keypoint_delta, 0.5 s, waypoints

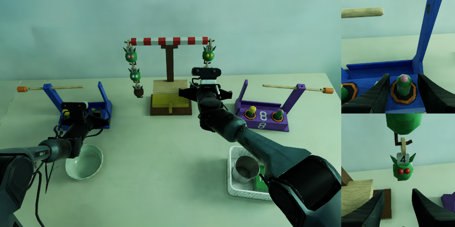R 100 578 503, 3 51 86, 100 3 -5, 42. L -300 679 472, 3 47 88, 100 0 -3, 44. Camera 766, -1 83 56, 100 2 0

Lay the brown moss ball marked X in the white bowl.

R502505504501501501510497499 L500499500496500501504500500
